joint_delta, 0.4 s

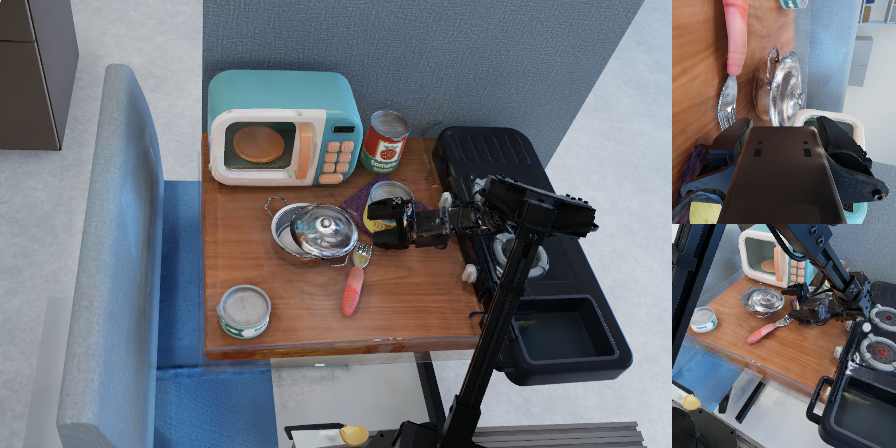R joints -23 37 9 67 89 130, 352 7 62, 11 94 -33, 4 33 94, 50. Camera -210 242 743, 63 -19 -76, -10 -98 17

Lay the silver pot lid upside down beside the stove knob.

R503501502497493493501
